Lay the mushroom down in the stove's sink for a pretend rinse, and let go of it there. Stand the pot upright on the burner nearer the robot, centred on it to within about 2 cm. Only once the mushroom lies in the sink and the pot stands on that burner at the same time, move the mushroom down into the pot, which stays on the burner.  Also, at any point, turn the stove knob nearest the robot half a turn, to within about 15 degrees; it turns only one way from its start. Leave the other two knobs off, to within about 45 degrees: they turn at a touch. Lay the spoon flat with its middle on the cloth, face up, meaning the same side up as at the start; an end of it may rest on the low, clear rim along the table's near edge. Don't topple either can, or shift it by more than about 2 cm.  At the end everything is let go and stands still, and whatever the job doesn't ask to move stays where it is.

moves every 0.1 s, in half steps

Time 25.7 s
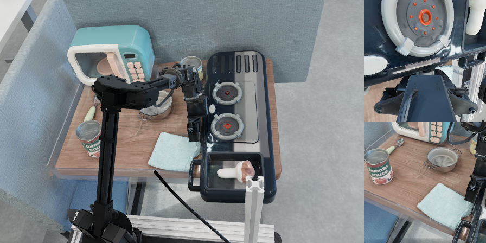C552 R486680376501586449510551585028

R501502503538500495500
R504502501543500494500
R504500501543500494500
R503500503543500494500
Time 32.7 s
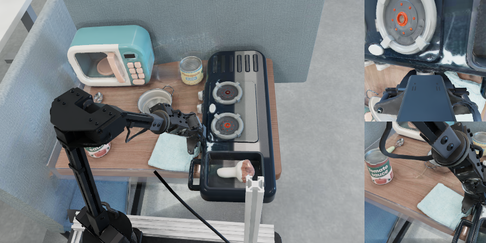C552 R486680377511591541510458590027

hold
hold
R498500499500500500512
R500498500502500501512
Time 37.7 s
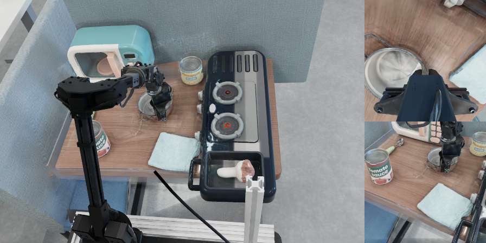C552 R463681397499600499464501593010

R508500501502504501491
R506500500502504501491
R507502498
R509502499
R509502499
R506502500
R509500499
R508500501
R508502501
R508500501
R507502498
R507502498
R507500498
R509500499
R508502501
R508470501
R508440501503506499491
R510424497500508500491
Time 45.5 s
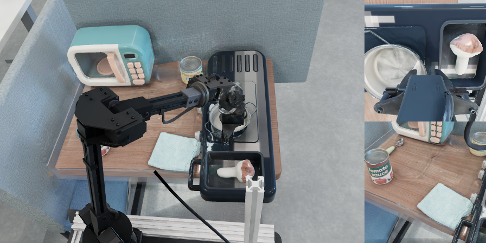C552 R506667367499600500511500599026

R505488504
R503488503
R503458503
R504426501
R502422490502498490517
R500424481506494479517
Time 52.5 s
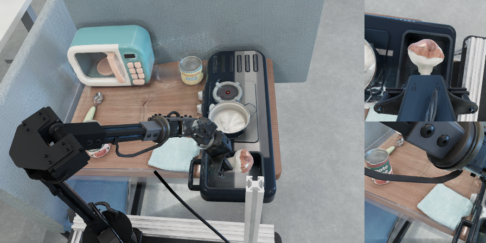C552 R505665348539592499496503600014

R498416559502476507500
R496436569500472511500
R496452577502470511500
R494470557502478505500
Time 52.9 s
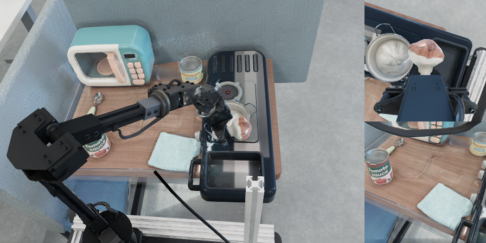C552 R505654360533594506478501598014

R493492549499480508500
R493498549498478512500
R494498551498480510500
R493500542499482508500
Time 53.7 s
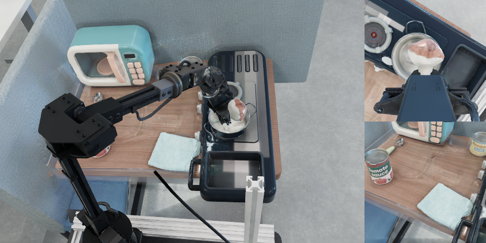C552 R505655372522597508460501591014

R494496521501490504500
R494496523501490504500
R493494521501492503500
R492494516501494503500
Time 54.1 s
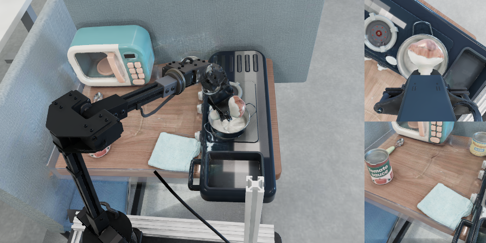C552 R504656375519598508455501590014

R494492511
R495492509
R495490509
R495490509
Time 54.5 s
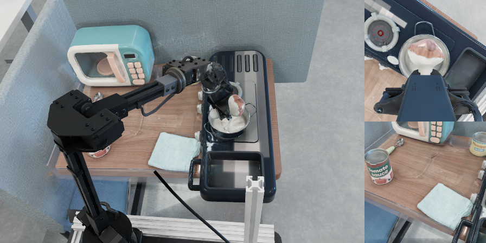C552 R504656375519598508455501589014

R496494505
R496494505
R494494504
R494496504
R496494505
R496494505
R494494504
R496496505
R496494505
R497494503
R496496505
R496494505
R495494502
R496494505
R498510506
R500524506
R498530506
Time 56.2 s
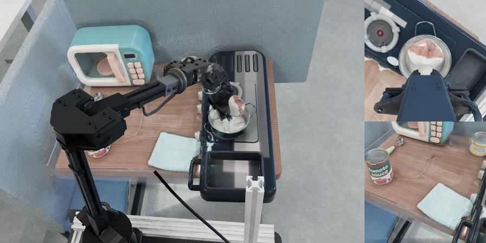C552 R504657376518598508455501589014

R500524506
R498516506
R498512506
R496512505
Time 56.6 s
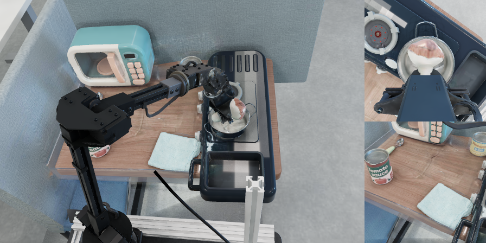C552 R505661376518598509454501589014

R497514503
R497514503
R499514504
R499508504
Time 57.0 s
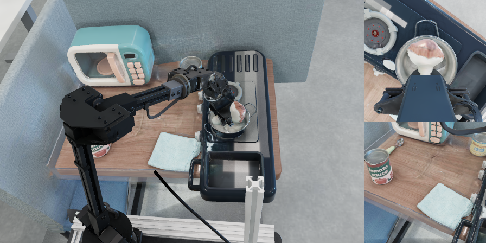C552 R505664376518598509454501589014

R496502505
R498498506
R499498504
R498498506
R498496506
R499496504
R498498506
R499496504
R499498504
R498496506
R498496506
R498496506
R499496504
R498496506503500499523
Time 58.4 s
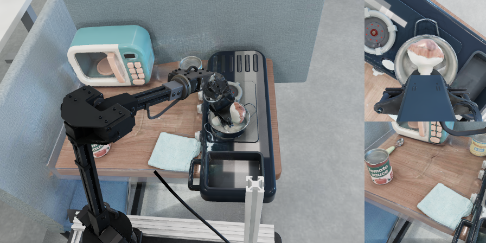C552 R505664376518598508454501589018

R498496506503500497523
R499496504503500497514
R499496504
R498496506
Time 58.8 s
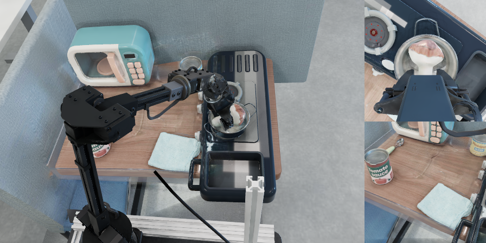C552 R505665376518598509454501589036

R498496506
R498494506
R496458505
R494420506
R467426514500490500509
R444442525503482499509
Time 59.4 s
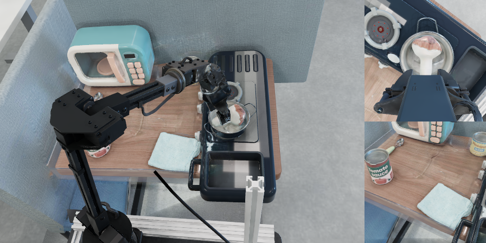C552 R503658376517598507454502589039

R434464525502482501505
R427474527502482501500
R423478525499480502500
R417482523497480503500
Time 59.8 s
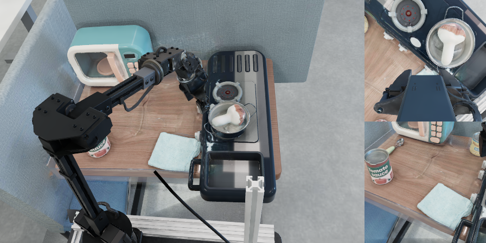C552 R489652382515598509442502581044

R443488518499486502500
R443488518500484500500
R432486518499484502500
R419484520499480504500
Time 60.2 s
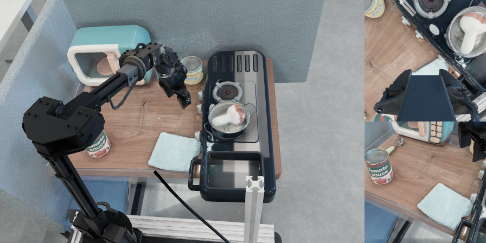C552 R478651385513599509434502575044

R441486515499484502500
R443492516499486502500
R432496518499484502500
R419496520499480504500
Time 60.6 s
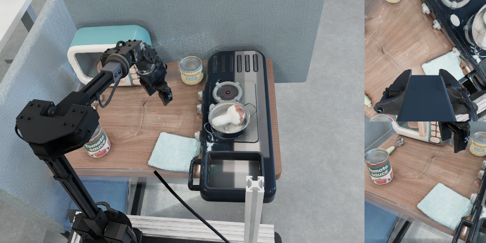C552 R466651388511599508427502568044

R440496514499484504500
R443502516499486502500
R434508517497484501500
R421512518497478503500
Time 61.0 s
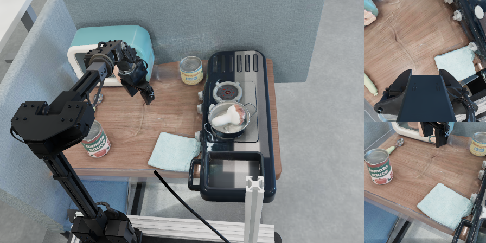C552 R455653390509599507420503560044

R442510513497484503500
R444512514497486503500
R438518518499486504500
R425526520497480503500
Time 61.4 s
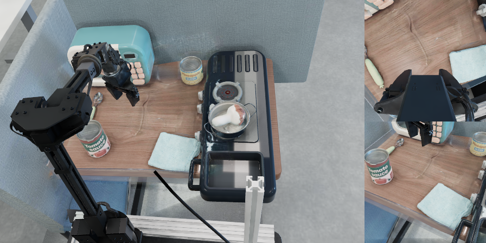C552 R445656393507600505414503551044

R444518514499486504500
R446520515499486504500
R440524519499484502500
R427532520499482504500
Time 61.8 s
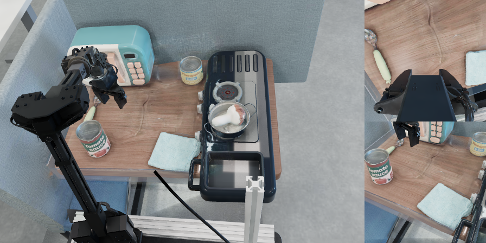C552 R435661395505600502410504542044

R444522514499486504500
R446520515501486504500
R440524519501484504500
R431530520499482504500
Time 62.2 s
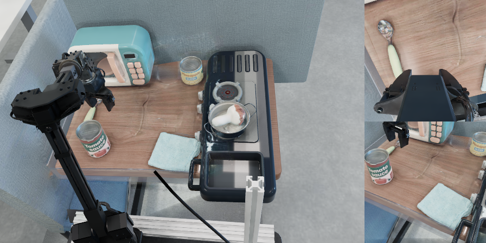C552 R425667398503600500406503535044

R447522513499486502500
R454518511501488503500
R457514512501490503500
R462514512501490503500
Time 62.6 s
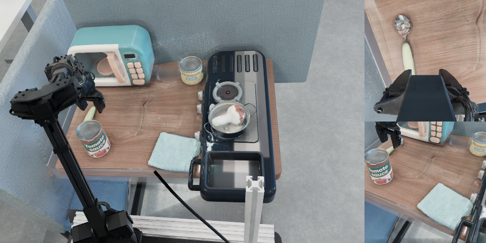C552 R417671400502600499404502528044

R465512509501492503500
R469506508501492503500
R476504508501494503500
R479504505501494503500
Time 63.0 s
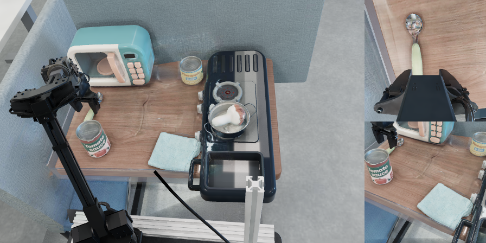C552 R413673401502600499403502525044

R479504505501494503500
R480504503
R479504505499496502500
R482502504
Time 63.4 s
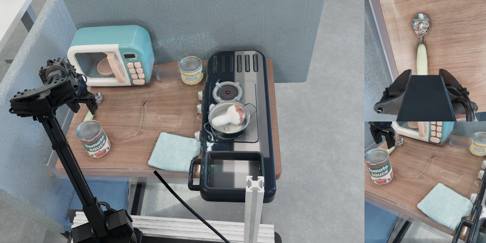C552 R411674402501600499403501523044

R487496502
R494496500
R493494502
R493494502
R493494502
R493494502
R494496500
R494496500
R493494502
R494494500
R493494502
R493494502
R494496500
R491512501
R489524500
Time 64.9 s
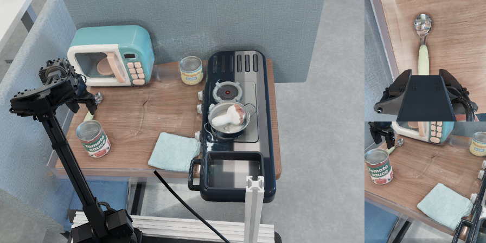C552 R410676403501600499403501522044

R490530498
R489524500
R491516501
R493510502
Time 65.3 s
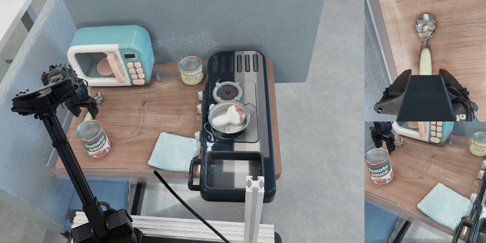C552 R409680403501600499402501522044

R493512502
R491512501
R491512501
R493512502
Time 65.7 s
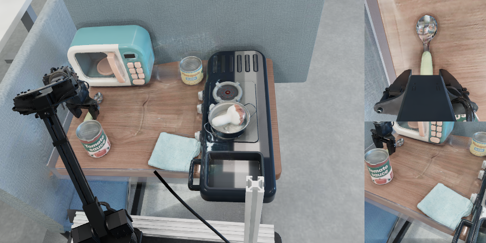C552 R409682404501600500402501522044

R494508500
R492502499501498503466
R494500500503498503466
R494498500504498501479
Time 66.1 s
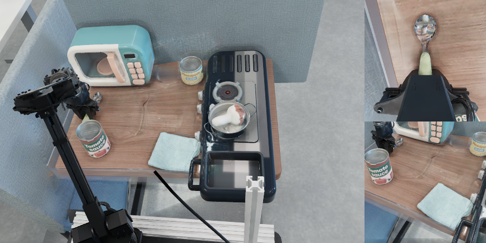C552 R409683404500600500402500521020

R494496500502498501491
R494496500502500501491
R494498498502500501491
R494498500
R494498500
R494496500
R494496500
R494496500
R494498498
R494498498
R494498500
R494498500
R494496500
R494496500
R494498498
R494496500
R506462506501502503490
R518430509502504501490
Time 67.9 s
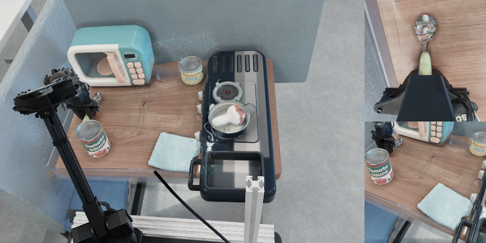C552 R409682403501600499402501521020

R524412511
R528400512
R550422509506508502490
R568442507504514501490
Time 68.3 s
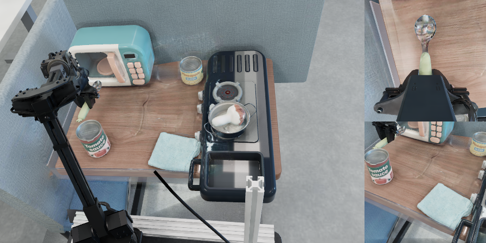C552 R413670403500600499403500523020

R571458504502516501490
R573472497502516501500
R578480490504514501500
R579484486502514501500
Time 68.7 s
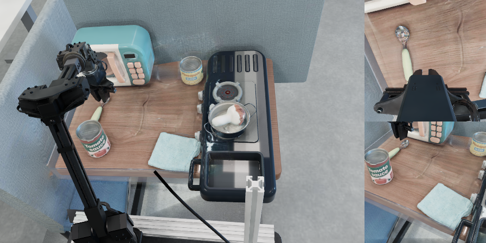C552 R428664403500600498405501532009

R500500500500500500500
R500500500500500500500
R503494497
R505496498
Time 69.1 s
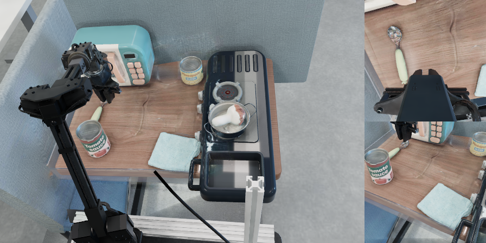C552 R430665402500600498405501533009

R501494503
R501492503
R471498502502496501535
R444500503504490501535
R434502502504488501523
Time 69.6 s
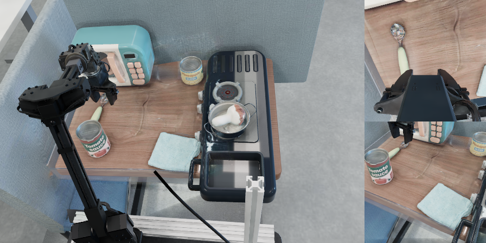C552 R426665401500600497405501530041

R437504498504488501505
R453514500504492501500
R467520503504496501500
R473520503504496501500
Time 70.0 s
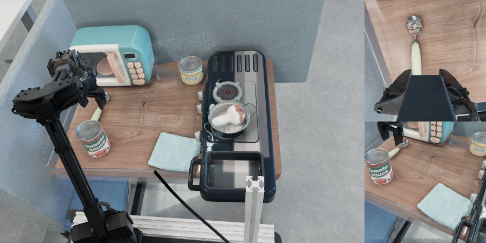C552 R419669401500600498403501525044

R478518501
R480514501
R482512502502496501500
R484510503
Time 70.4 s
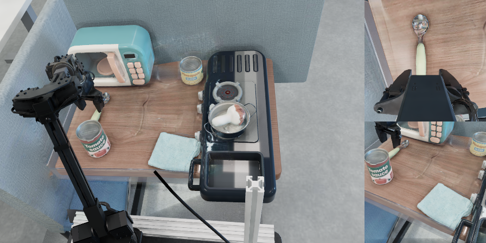C552 R417671402500600499403500524044

R484508503
R484510503
R487508502504498501500
R489502500
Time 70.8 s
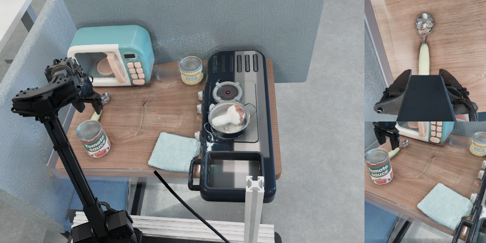C552 R415674402500600499403500523044

R493498502
R492494504
R493494502
R495494502
R493496502
R495496502
R495496502
R493494502
R492494504
R494494504
R495494502
R496496501
R495496502
R492496504
R493512502
R495526502
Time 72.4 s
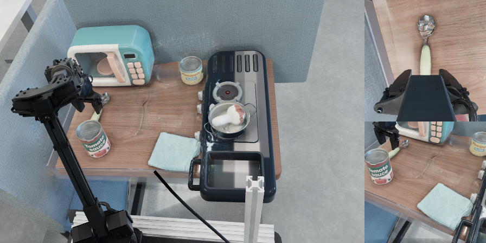C552 R414675403500600502403499523044

R496530501
R496528501
R494518500
R496514501
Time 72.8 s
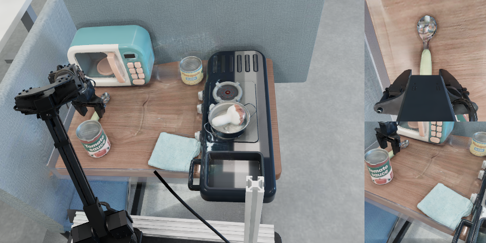C552 R414680403500600501403499523044

R494514498
R494514498
R496514501
R494514500
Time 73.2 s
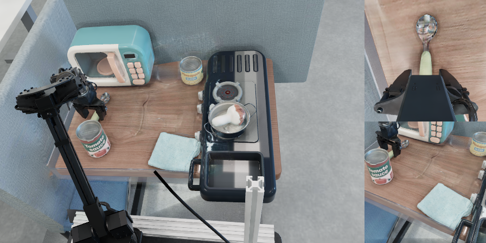C552 R414683403500600501403500523044

R494510500
R494504500500498500466
R494500500500498500466
R494498500502498501479
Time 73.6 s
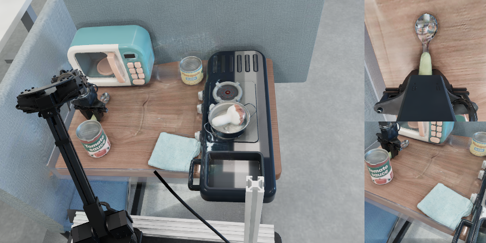C552 R415684403500600501403500523021

R494496500502500501490
R495496502502498501490
R494496500502498501490
R494496500
R493498502
R493498502
R494496500
R494496500
R493498502
R493498502
R494496500
R494496500
R495496502
R493498502
R494496500
R494496500
R504462506502500501490
R514430514502504501490
R517414512
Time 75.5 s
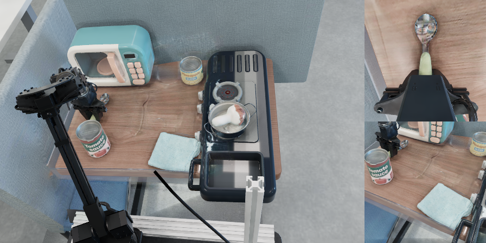C552 R415680401501600497403502523021

R514402516
R540410514506504502490
R563422508506508502490
R580448501504512501490
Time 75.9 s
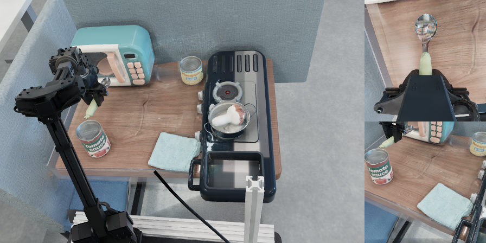C552 R422666403500600499403500526021

R584468496504512501490
R579480492504510501490
R573490480502512501490
R572496471504512501490
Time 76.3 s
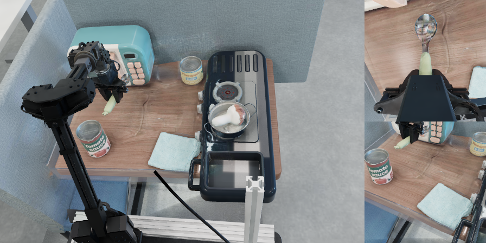C552 R436664400500600498405501531021

R568496469504512501490
R564500464504512499490
R560506458504512499490
R557508455504510501490
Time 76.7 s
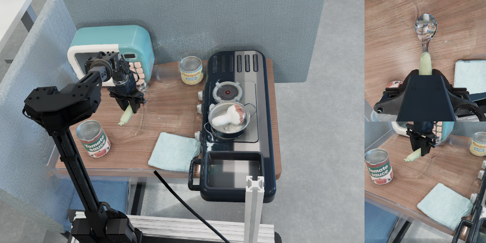C552 R446666394500600498407501536021

R557508455504510501490
R556510452504512499490
R552510455504512499490
R551512453504510499490
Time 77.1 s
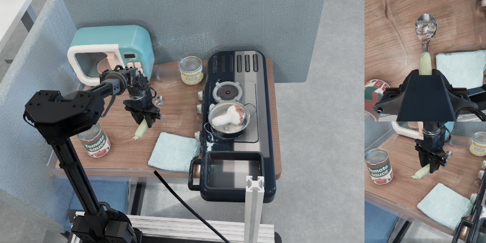C552 R457671383500600498409500541021

R556512452504510499490
R553512453504512499490
R548512460504512499490
R540514466504510499490
